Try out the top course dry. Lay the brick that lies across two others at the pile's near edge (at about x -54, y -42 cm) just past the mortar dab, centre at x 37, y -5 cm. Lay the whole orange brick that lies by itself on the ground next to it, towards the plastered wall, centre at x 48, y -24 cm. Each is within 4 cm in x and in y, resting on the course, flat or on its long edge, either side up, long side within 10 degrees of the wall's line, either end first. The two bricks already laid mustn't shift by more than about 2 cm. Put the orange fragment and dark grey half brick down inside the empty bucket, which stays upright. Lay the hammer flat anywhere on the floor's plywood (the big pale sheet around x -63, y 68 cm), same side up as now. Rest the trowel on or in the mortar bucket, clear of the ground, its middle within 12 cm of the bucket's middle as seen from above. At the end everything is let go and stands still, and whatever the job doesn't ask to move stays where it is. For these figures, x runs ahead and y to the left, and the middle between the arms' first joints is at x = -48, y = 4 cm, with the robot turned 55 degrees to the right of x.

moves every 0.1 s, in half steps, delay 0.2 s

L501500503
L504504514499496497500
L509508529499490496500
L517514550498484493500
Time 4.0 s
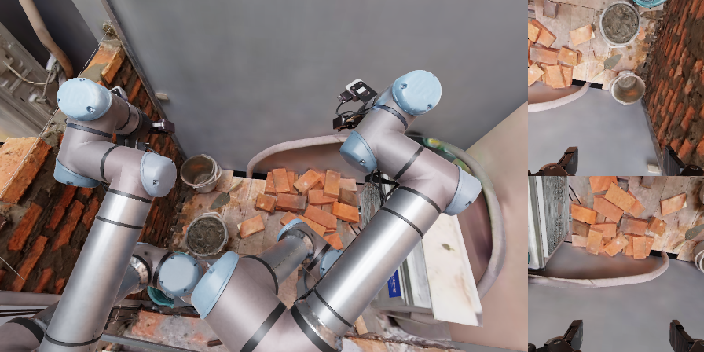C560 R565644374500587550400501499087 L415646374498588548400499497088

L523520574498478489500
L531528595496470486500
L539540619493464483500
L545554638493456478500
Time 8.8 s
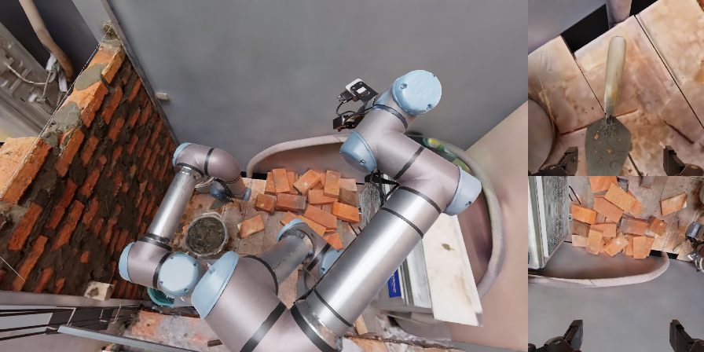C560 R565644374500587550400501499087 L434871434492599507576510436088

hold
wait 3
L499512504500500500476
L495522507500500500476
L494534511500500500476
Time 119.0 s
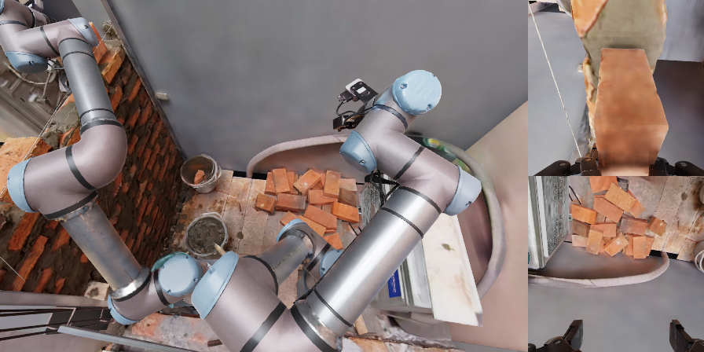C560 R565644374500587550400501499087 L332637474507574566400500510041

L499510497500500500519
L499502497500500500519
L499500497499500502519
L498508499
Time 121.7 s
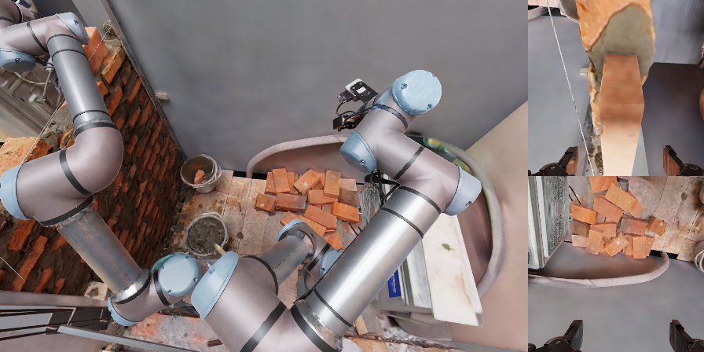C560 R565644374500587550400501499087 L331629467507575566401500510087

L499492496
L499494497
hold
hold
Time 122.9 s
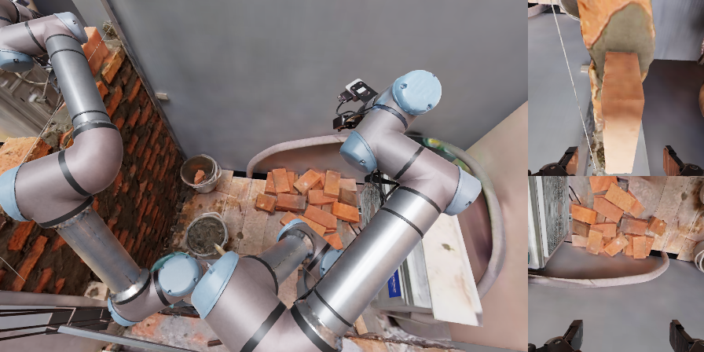C560 R565644374500587550400501499087 L332627466508573568401500512087

L628478496545538509500
L646480481551544511500
L662482461555546513500
L671486441554548515500
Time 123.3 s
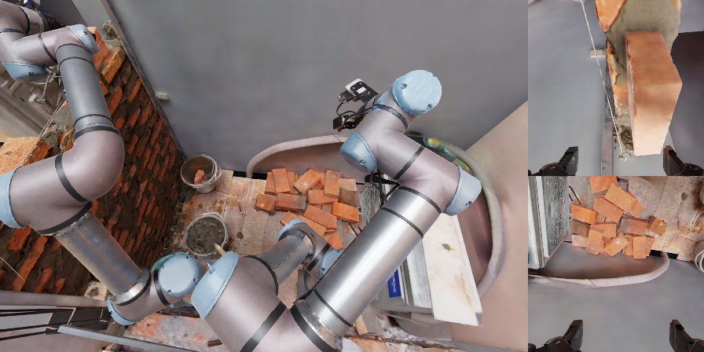C560 R565644374500587550400501499087 L346624467516560578404493526087

L674490420554548515500
L670496406552546516500
L660500399550544515500
L643504397543538515500
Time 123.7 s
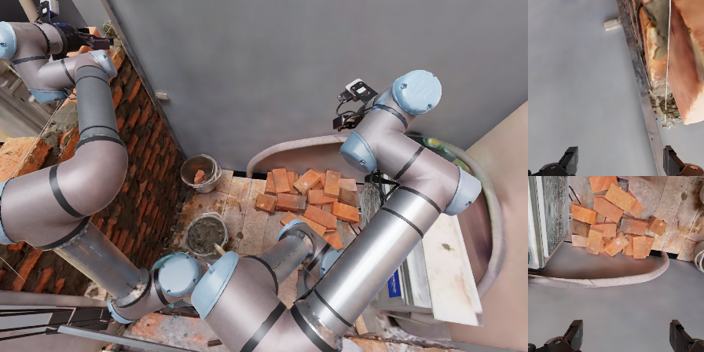C560 R565644374500587550400501499087 L363622462528545585410482539087

L621506408536532512500
L591506428526524509500
L559506451517514506500
L535506472509508503500
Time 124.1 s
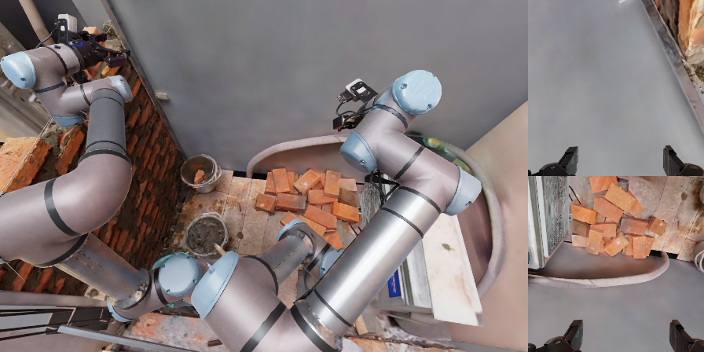C560 R565644374500587550400501499087 L380622450540531587419468549087

L520504486506504502500
L511504493
L505504498
L504504499
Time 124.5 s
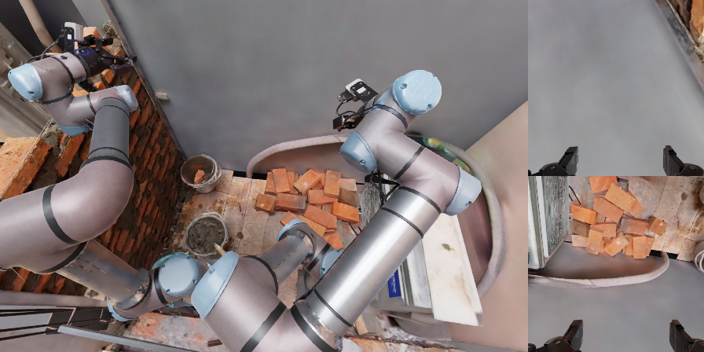C560 R565644374500587550400501499087 L386622446543526586421464550087

L503502499
hold
L509518510498504499500
L535562533497510501500
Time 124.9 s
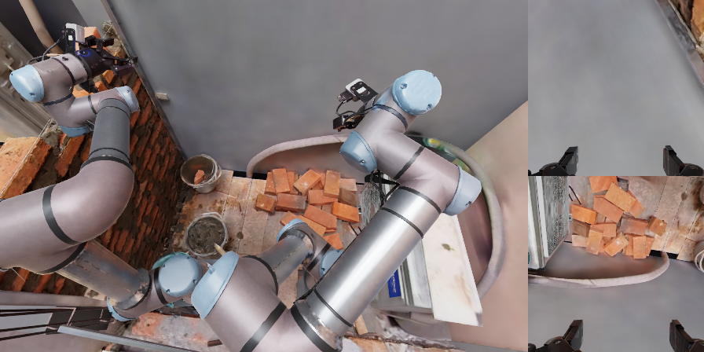C560 R565644374500587550400501499087 L386622445543526586422463550087

L577632565495520502500
L631722592492534504500
L619698579493530502500
L668764583492540504500
L630706558495530502500
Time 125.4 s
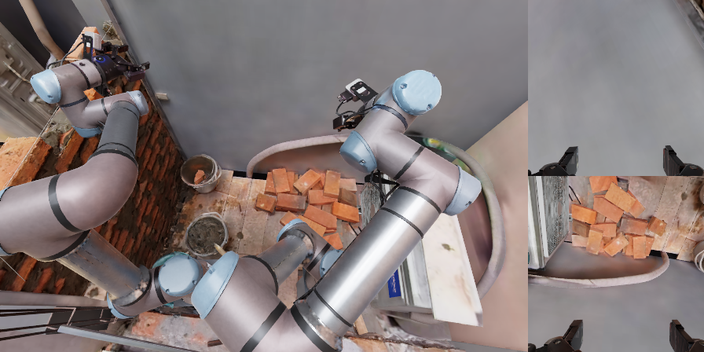C560 R565644374500587550400501499087 L394635452549528582426464557087

L688778550492542504500
L648718532495532502500
L614666520495524502500
L665732500495534502500
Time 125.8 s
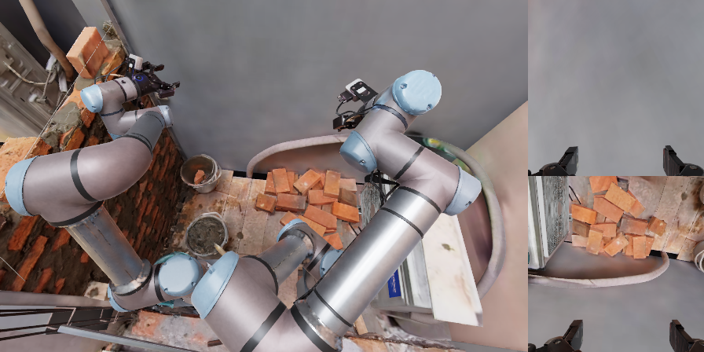C560 R565644374500587550400501499087 L413663460561531573436464568087

L631684494495528502500
L703778462493544502500
L663724463495536502500
L626672467496526501500
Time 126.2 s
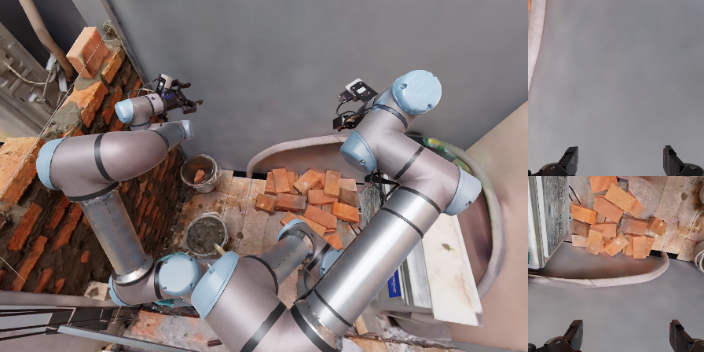C560 R565644374500587550400501499087 L430688461569533564446465576087

L669730427495536502500
L632680438495528502500
L690756379495544502500
L648702397495536502500
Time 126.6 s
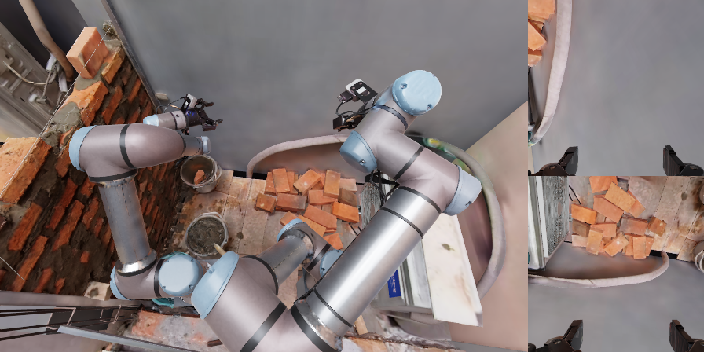C560 R565644374500587550400501499087 L449713456577534553457466584087

L612654416497526501500
L636692369496534501500
L602648395497526501500
L635696335496538501500
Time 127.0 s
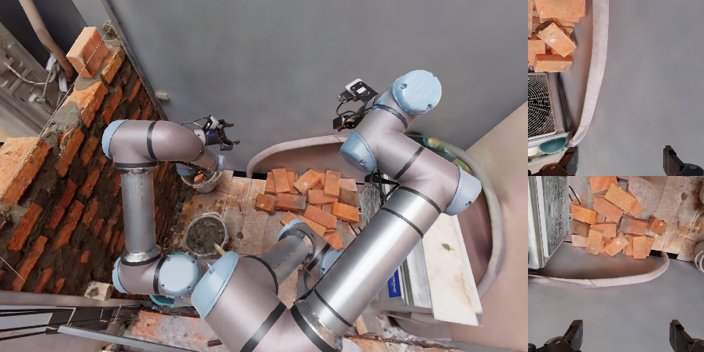C560 R565644374500587550400501499087 L468738445584536541471467590087

L603654366496530501500
L614676324496538501500
L584632362496528501500
L583640338496532501500
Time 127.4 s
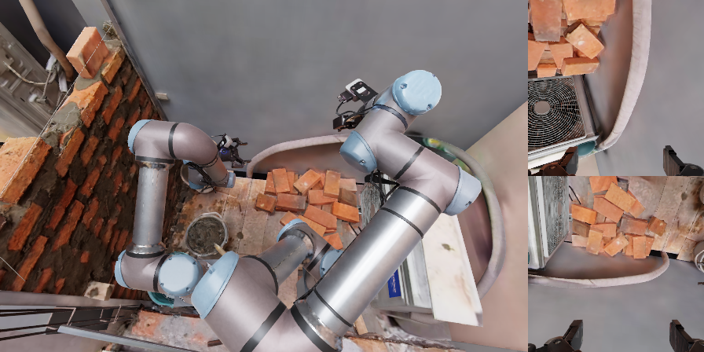C560 R565644374500587550400501499087 L482758429589536529483468593087

L573628339497530501500
L560608358497526501500
L540578395497518501500
L523548434497510501500
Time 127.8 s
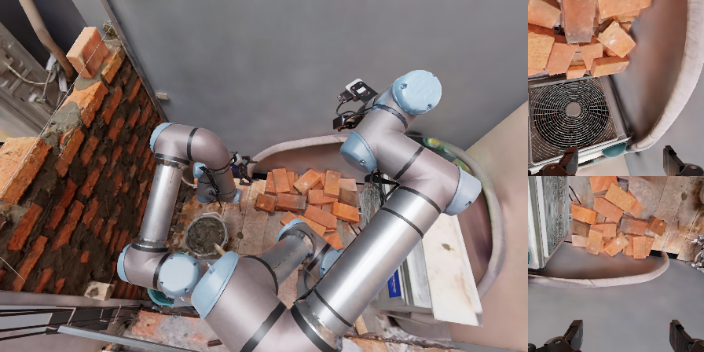C560 R565644374500587550400501499087 L493774410592537516495469595087

L512526466
L506514483
L503508492
L501506498
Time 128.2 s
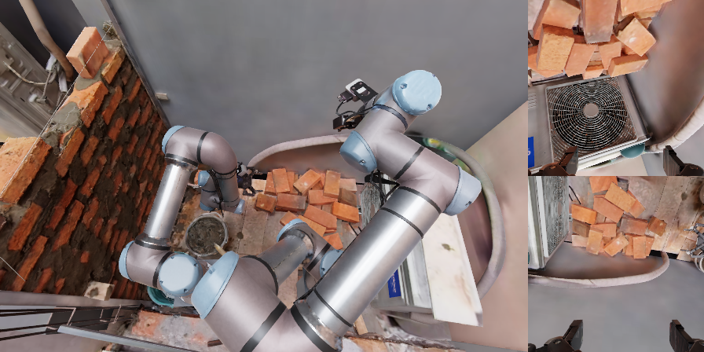C560 R565644374500587550400501499087 L497781400592537510501470595087

L498506499
L497504501
hold
hold
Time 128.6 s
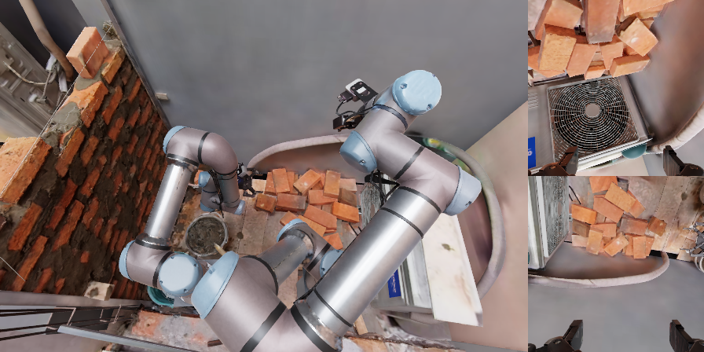C560 R565644374500587550400501499087 L497782399592538510501470596087

hold
L508508503504502501500
L536536500509506503500
L576578495520512505500
L625628480531518509500
L669676459544524509500
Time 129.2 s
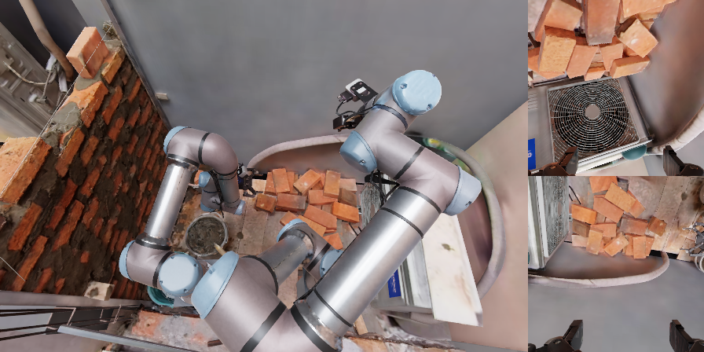C560 R565644374500587550400501499087 L498784400592538510502469595087

L645648461538520507500
L665676434544524507500
L678696401552528503500
L643660412544522502500
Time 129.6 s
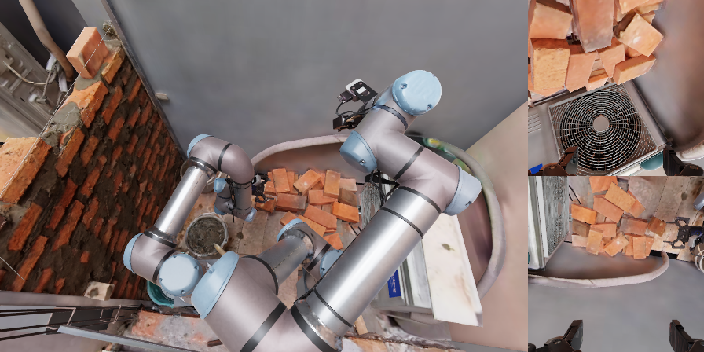C560 R565644374500587550400501499087 L516803396591540508512455588087

L653682377549526498500
L645692343554526496500
L613654368542522495500
L603662337548522491500
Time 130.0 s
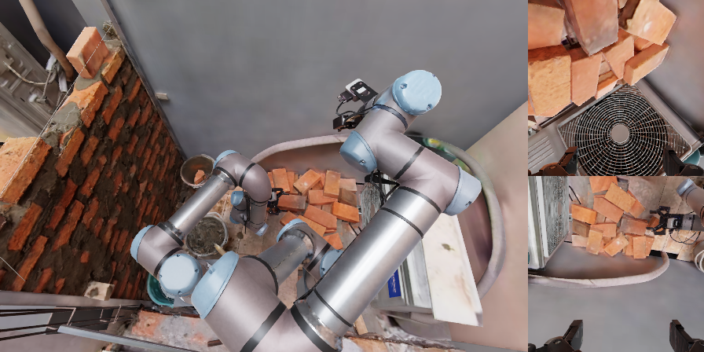C560 R565644374500587550400501499087 L533823386591540507520440578087

L581656321546522488500
L562654303548522485500
L540618342536518487500
L520602350532516486500
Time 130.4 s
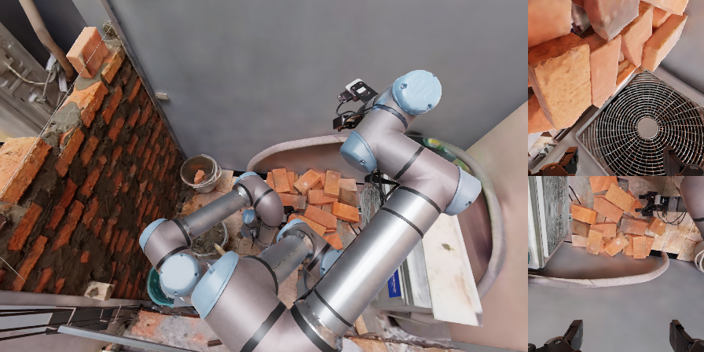C560 R565644374500587550400501499087 L547843367593536506525426562087

L504580372526514486500
L497560398521512488500
L496540427514508490500
L497524454508506494500
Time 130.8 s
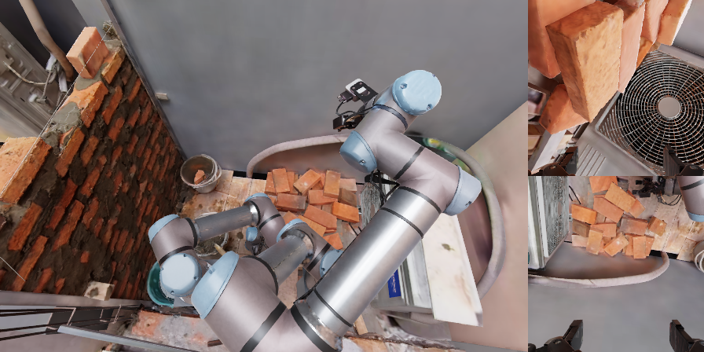C560 R565644374500587550400501499087 L550856349595530504525416549087

L498512474505502498500
L500504487
L500500494
L501498496
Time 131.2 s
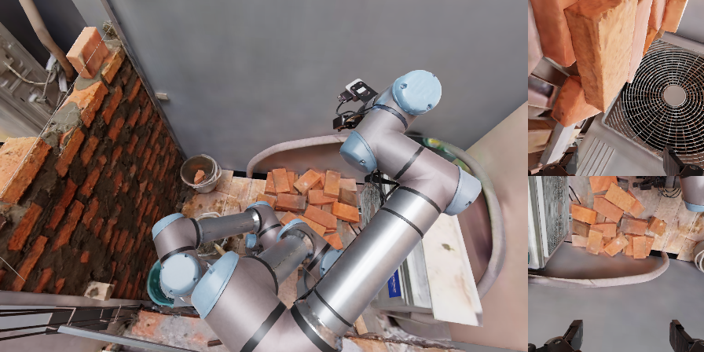C560 R565644374500587550400501499087 L550861342596527503523414544087

hold
L503502499
L509512505501496503500
L516524514504490506500
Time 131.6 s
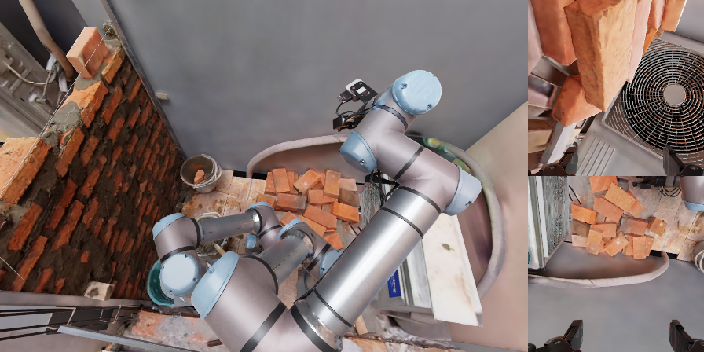C560 R565644374500587550400501499087 L550860342596527503523413544087

L524540523507482511500
L529554531512474515500
L534566537517468519500
L532572541521462520500
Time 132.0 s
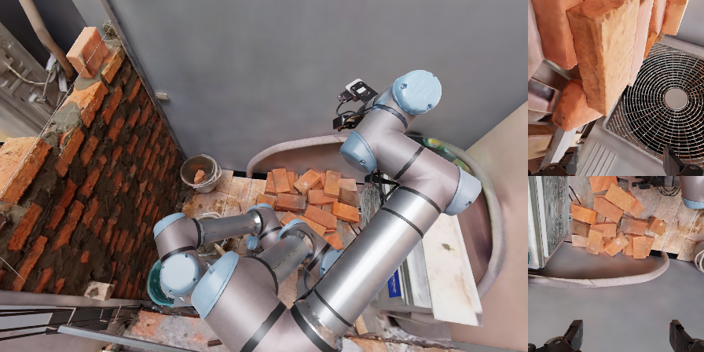C560 R565644374500587550400501499087 L552864343595530508524413543087

L530574542524458523500
L524572542528456524500
L515566537532456524500
L507558534534456524500
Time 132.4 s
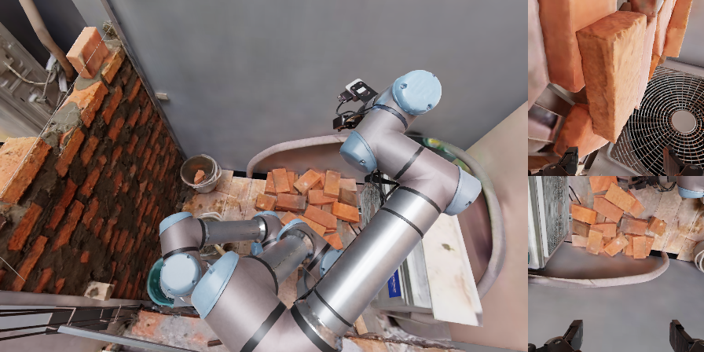C560 R565644374500587550400501499087 L556872348590536526525411539087

L498548529535458523500
L494536523533462520500
L490524518531468515500
L489516513525474513500
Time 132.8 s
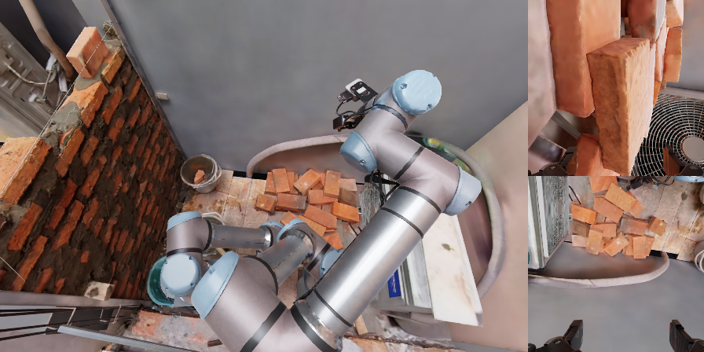C560 R565644374500587550400501499087 L556879352579540546527409532087

L491510507518480508500
L494506504513488506500
L497502503508492503500
hold
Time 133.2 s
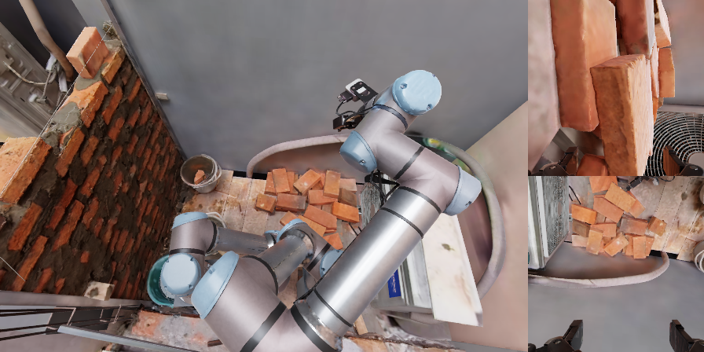C560 R565644374500587550400501499087 L555881353572538558529408525087

hold
hold
hold
hold
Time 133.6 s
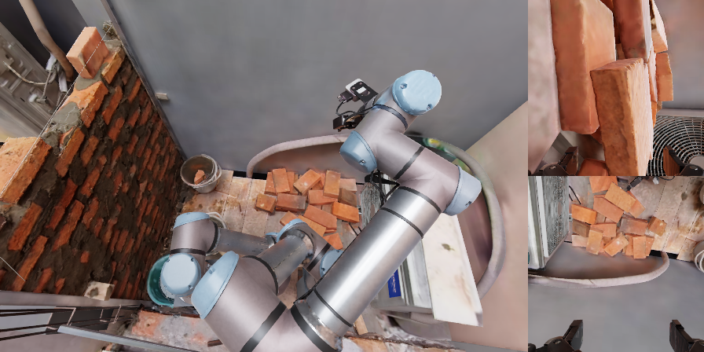C560 R565644374500587550400501499087 L555881353571537560529407524087

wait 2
L510504508
L518508515
L526512524
L531514528499502502500
L532514530
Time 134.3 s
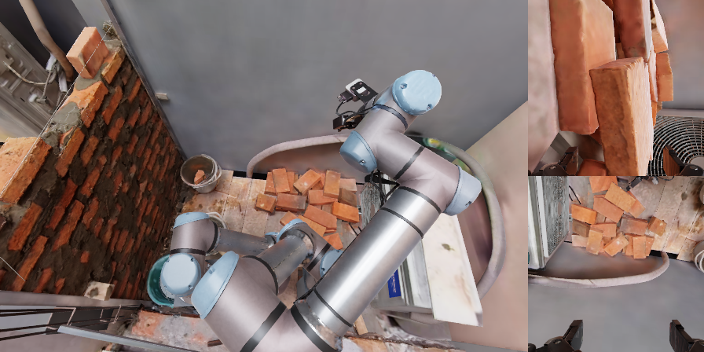C560 R565644374500587550400501499087 L556882354571537560528407524087

L534514531
L526510524
L526510524
L528512524
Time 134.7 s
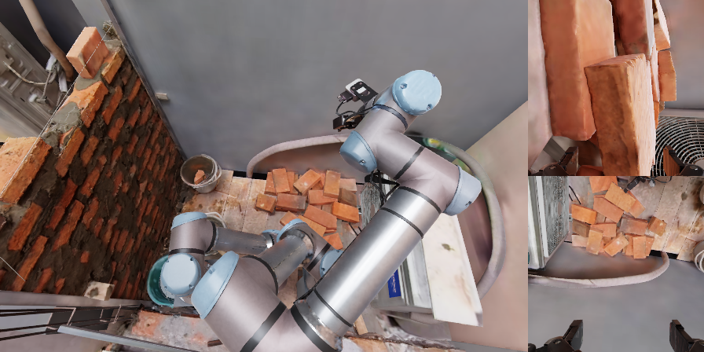C560 R565644374500587550400501499087 L560883357571538560529407524087

L531512528497500501500
L532514530
L534514531
L534514531
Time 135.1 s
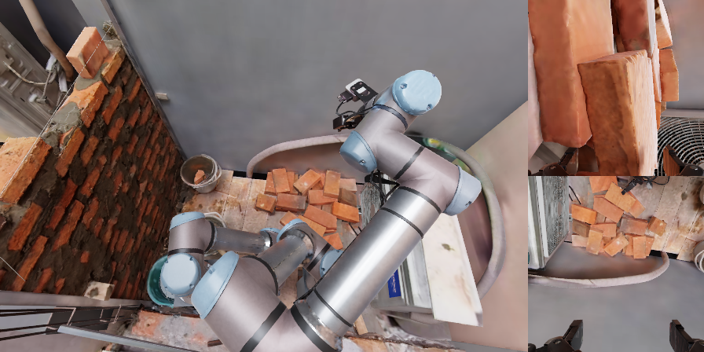C560 R565644374500587550400501499087 L563884360571538559529408524087

L526512524
L518508517499500502460
L509504510500500500460
L504502506500500500460
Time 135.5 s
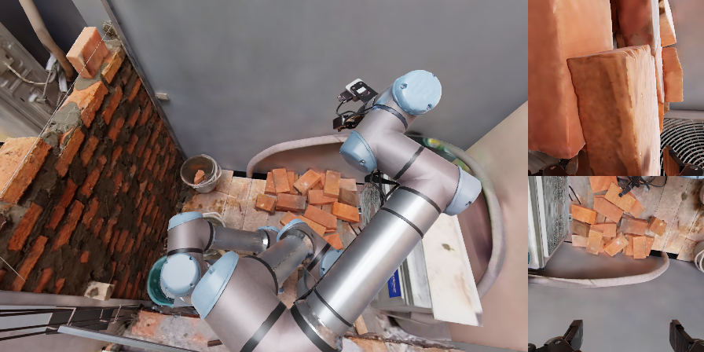C560 R565644374500587550400501499087 L568886364571539559530408525087

hold
L501500503502500501460
L499500502501500503460
L496498499501500503460
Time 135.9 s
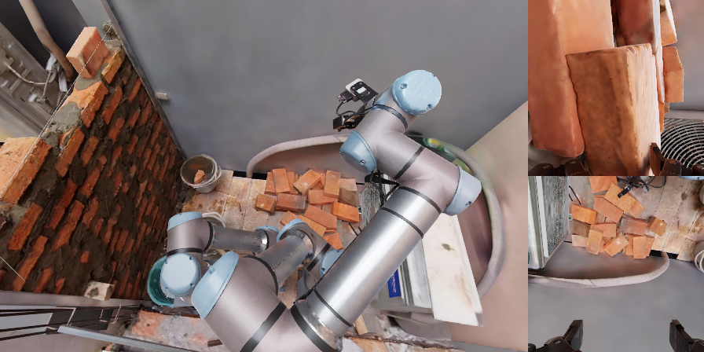C560 R565644374500587550400501499087 L568886364571539559529408525063

L498498499501500503460
hold
hold
hold
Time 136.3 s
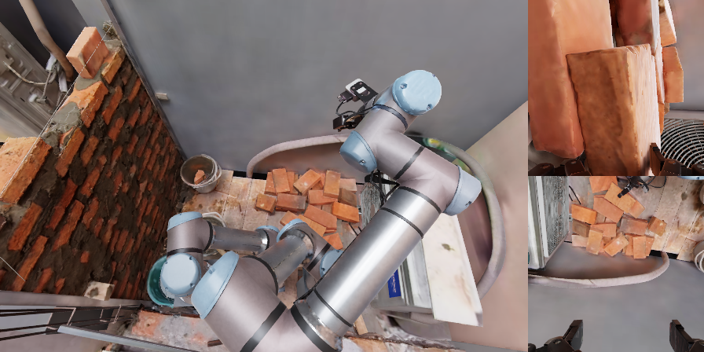C560 R565644374500587550400501499087 L568886365571539559530408525063

hold
L498488493501500496490
L496476488504500495490
L493466485505500491490
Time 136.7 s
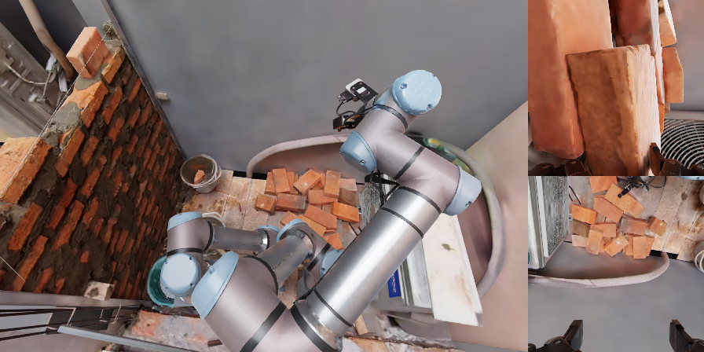C560 R565644374500587550400501499087 L568886365570539559530408525063

L496468488505500491490
L496462486505500491460
L494460485505500491460
L495456484508500490460
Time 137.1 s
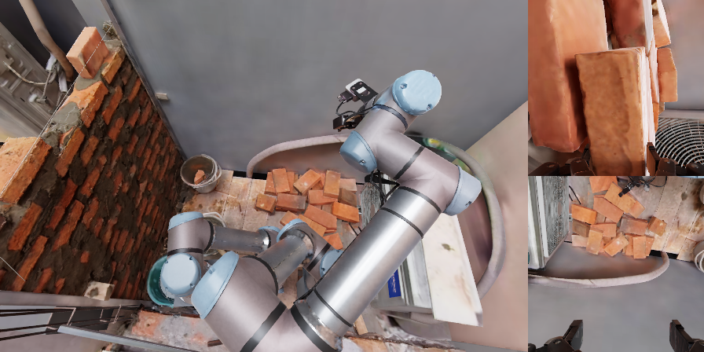C560 R565644374500587550400501499087 L566883363571536560528407523054

L496462486505500491460
L496462486507500492460
L494460485507500492460
L494456485508500490460
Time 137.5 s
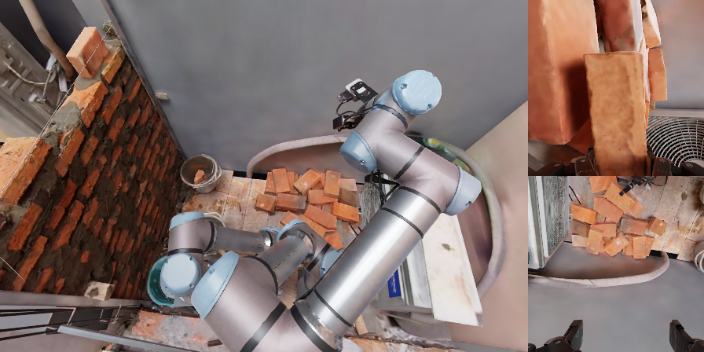C560 R565644374500587550400501499087 L565879361572533561526406521048

L498460489506500489460
L499468491503500492460
L502478494502500494490
L503486497
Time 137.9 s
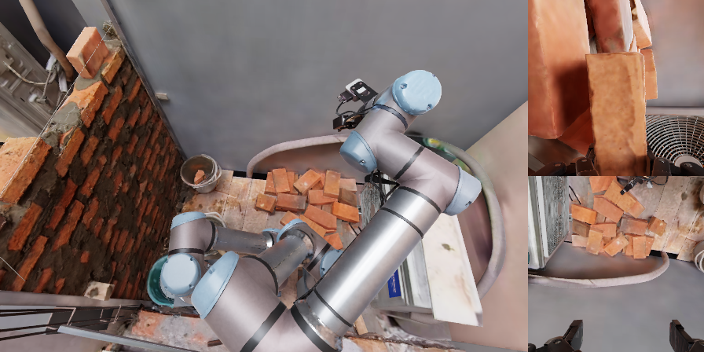C560 R565644374500587550400501499087 L564875359573529562523404518048

L504490499
L504492499
L504492501
L504494501
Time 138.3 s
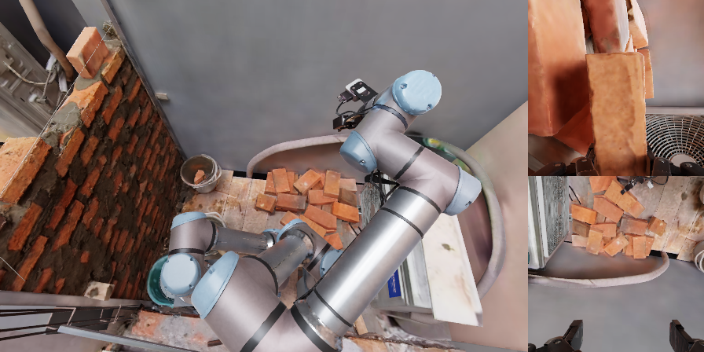C560 R565644374500587550400501499087 L564874359573528562522404518048

L502496501
hold
hold
hold
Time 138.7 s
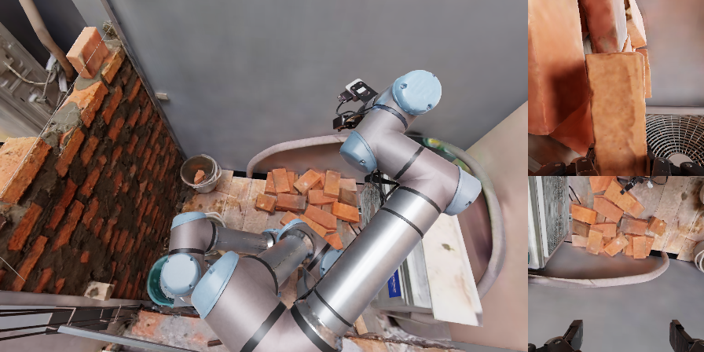C560 R565644374500587550400501499087 L565873359574528562521404518048

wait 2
L495502496498506499490
L489500490494514498490
L481496483491524497490
L472490471487532495490
L463480460486540493490
L451470445484548492490
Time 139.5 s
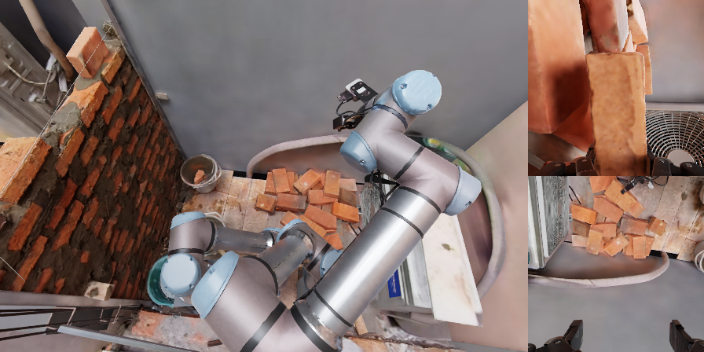C560 R565644374500587550400501499087 L563873358578529556522404519048

L439458432484554490490
L427446418485558488490
L416434405486558487490
L408426398488558485490
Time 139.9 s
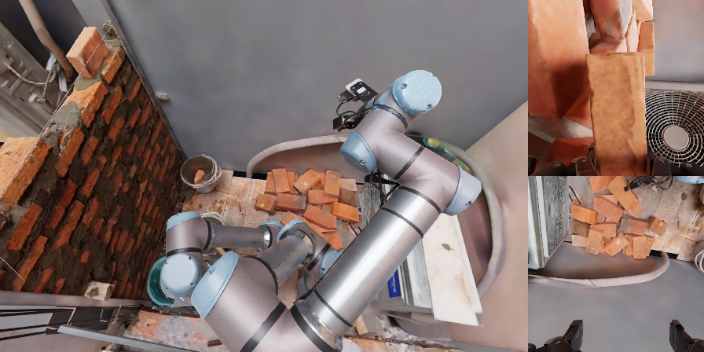C560 R565644374500587550400501499087 L558870352587529540522405521048

L406422393488556485490
L407422396490552486490
L413426404492546487490
L425436417495538490490
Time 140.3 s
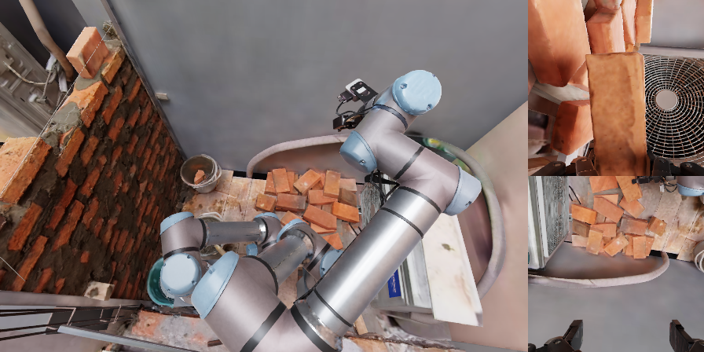C560 R565644374500587550400501499087 L548862341595526517522405521048

L441450437496528492490
L461466459498520495490
L477480475499512496490
L487490487501506498490
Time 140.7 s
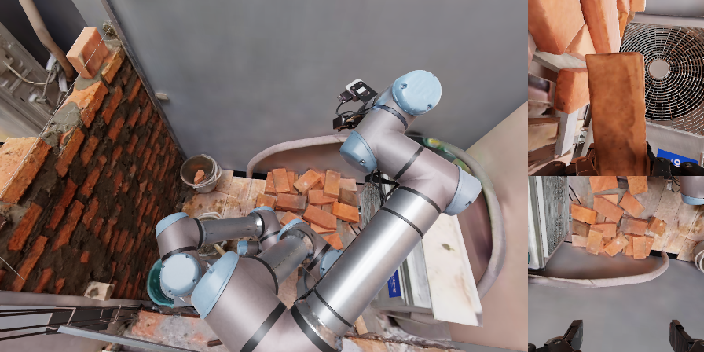C560 R565644374500587550400501499087 L539855331598522500521404520048

L494494494
L497498497
hold
L503498503
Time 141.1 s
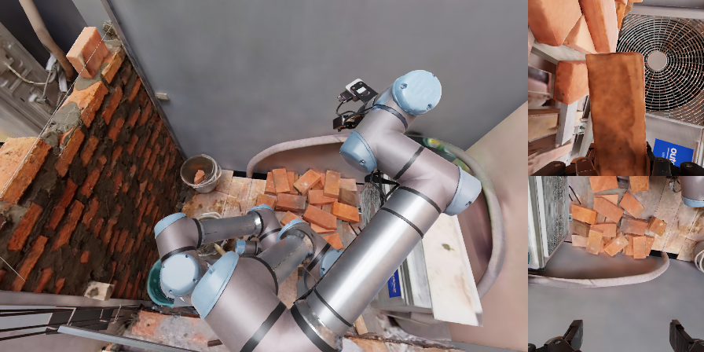C560 R565644374500587550400501499087 L537853329598521497521404519048

L514496513497498501490
L531490534496496505490
L550486557493492508490
L571476584489486513490
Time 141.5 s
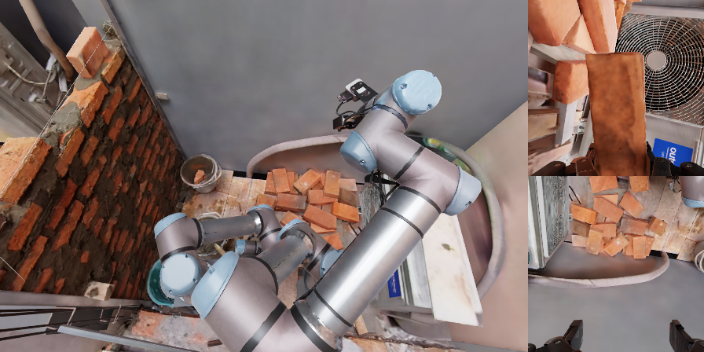C560 R565644374500587550400501499087 L537852329598520497521404519048

L587466610488482517490
L598454638485478520490
L604442663481474523490
L605426686479470524490
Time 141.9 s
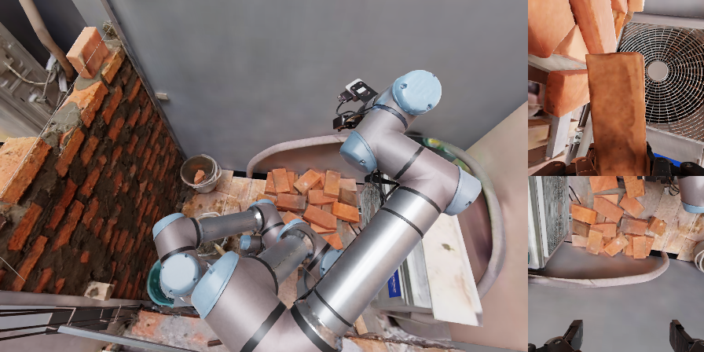C560 R565644374500587550400501499087 L545850338597525500524406523048

L600410706476468528490
L588394723475464529490
L562414676480472523490
L545400683479470524490
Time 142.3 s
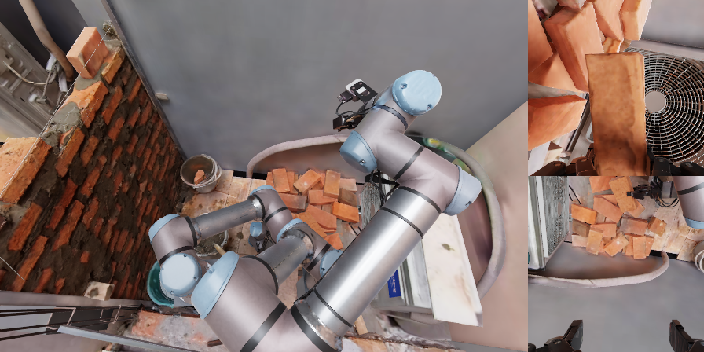C560 R565644374500587550400501499087 L559840362593536510531412536048

L525386691476468526490
L507362712473462529490
L498384671477470524490
L477368676474466525490
